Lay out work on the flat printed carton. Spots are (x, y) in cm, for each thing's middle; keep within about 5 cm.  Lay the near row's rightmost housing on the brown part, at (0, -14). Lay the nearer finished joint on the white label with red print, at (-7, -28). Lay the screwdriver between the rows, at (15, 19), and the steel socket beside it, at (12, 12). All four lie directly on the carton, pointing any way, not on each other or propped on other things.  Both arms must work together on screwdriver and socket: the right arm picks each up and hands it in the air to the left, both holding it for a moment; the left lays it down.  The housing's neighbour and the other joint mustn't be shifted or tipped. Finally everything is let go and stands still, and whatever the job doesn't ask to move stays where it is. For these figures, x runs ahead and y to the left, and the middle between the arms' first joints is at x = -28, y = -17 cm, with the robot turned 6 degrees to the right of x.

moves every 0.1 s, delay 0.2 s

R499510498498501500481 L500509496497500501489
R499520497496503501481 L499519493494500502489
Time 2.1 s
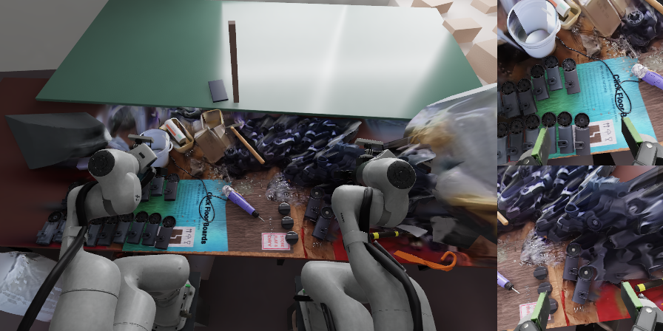C556 R593714379502586551600502493087e569675229 L408718387501588547600501496088e419673238

R497538495493505501483 L498536487489499505492
R497548494492507501493 L497546483486498506500
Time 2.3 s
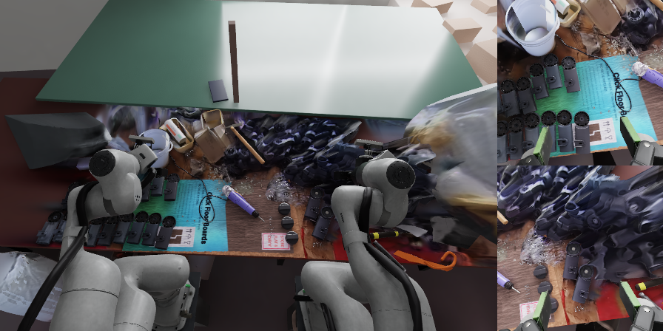C556 R593716379502587549600502492080e569674229 L408721386501590544600501495081e419673238

R496556493490508502500 L497553479484498507500
R496558493490508502500 L496554480484499507500
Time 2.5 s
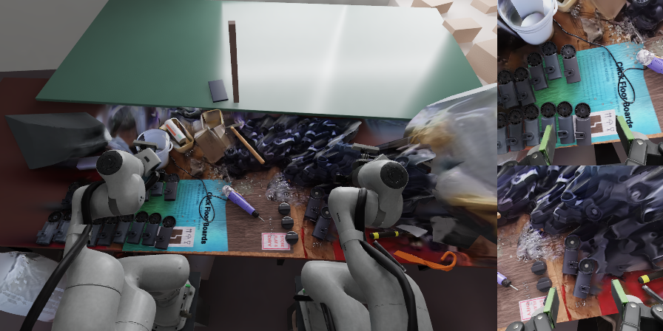C556 R592725377503590544599503488068e568673231 L407729383497593536600504496077e420671239

R496558493490508503500 L496555479483499508500
R495559493490508502500 L497555480483499508500
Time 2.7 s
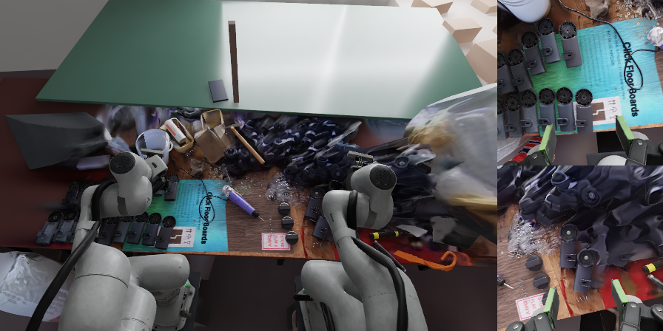C556 R591737375504593537598503482068e567670234 L407740378492597525600509496077e422668243

R496558492490508502500 L497554480484499507500
R495558493489508502500 L497555481484499507500
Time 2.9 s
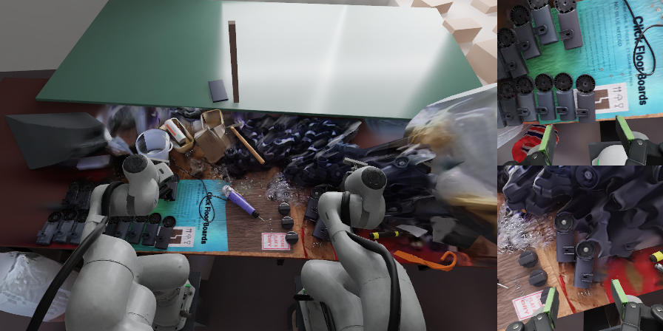C556 R590749373504596529597504476068e566665239 L406752373487598512599514495077e423664248

R496558494489508503500 L496556481483499507500
R495558494490508502500 L497555482483499508500
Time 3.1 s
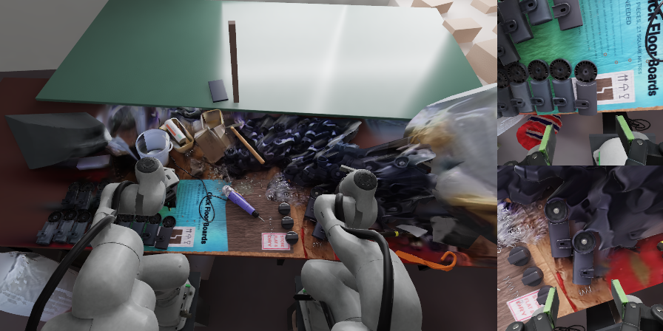C556 R589761371503598521595503470068e567660247 L406764368482598500598518493077e424658256

R496554495491508502500 L497551483485499507500
R495552494491507502500 L497547484486499507500
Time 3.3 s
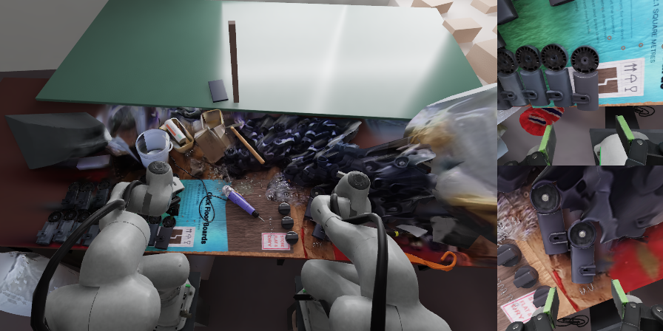C556 R588774369502599513593503464068e568653259 L405776364477596487597522491077e425652268

R498537496493505502500 L497535489490499505500
R499525499496503501500 L498525494493499503500
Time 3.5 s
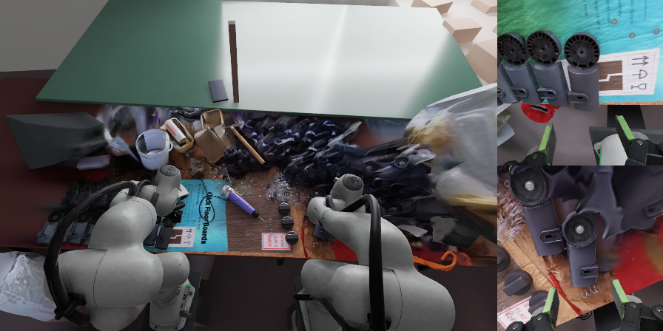C556 R587785368501600506591501459068e570648272 L405786359472593476596526489077e425648284

R499509500 L498509499497500502500
R499503499
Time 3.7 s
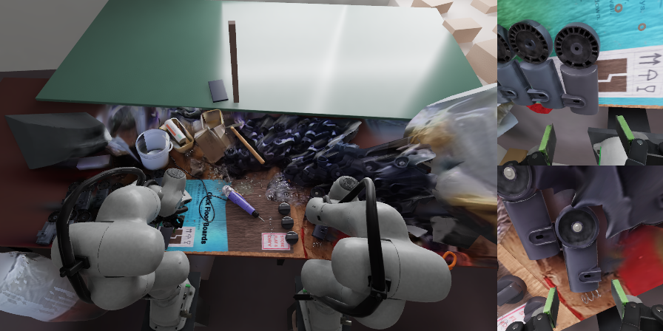C556 R587793367500600501590500456068e572646284 L404793357469590469595528488077e424646296

L500498502
hold
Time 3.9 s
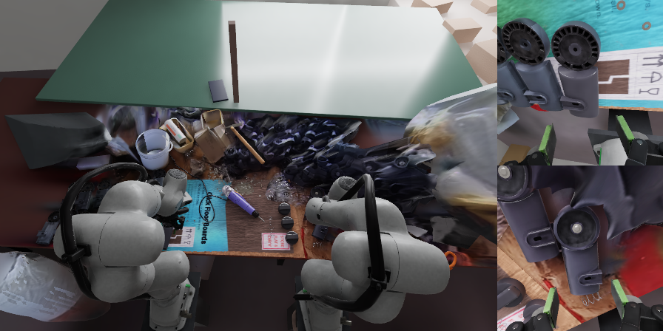C556 R586794367500600500589500455068e572646286 L404795357468589468595529487077e423646299

hold
hold
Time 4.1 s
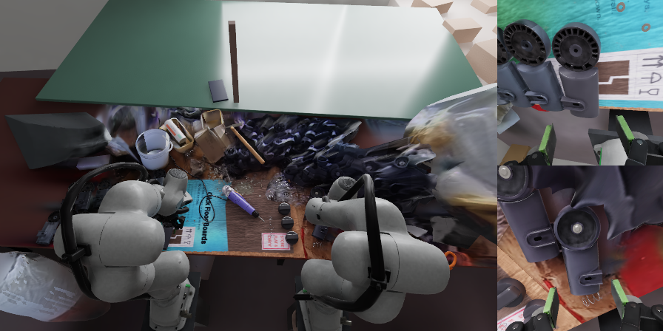C556 R586794367500600500589500455068e572646286 L404795357468589468595529487077e423646299

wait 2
R500511500 L496509496
R501522500 L493517493
R502527500 L491528490
R502523501 L490531491
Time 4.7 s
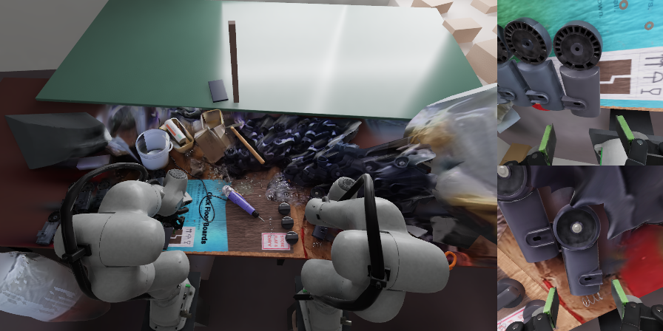C556 R586796367500600500589500455068e572646289 L403796356468589468595530487077e423646301

R501517502 L492525493
R500517502 L494517496
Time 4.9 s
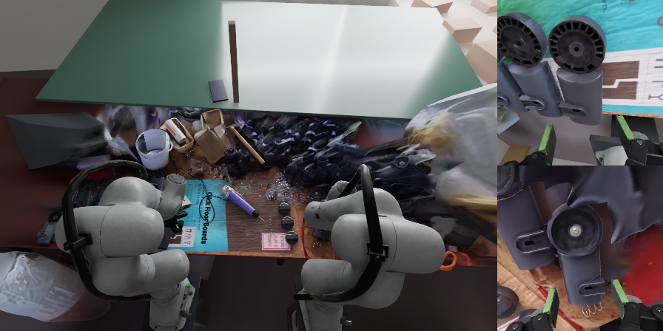C556 R587802366500600500589500455068e574646297 L401802354468589467595530487077e421646306

R500518502 L497509498
R500517502 L497507498
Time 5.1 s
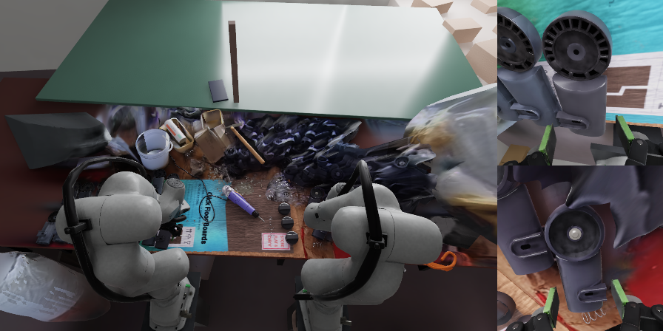C556 R587805366500600500589500455068e575647302 L400806352468589467595529487077e419647312

R500513502 L499505499
R500509501 L500503500
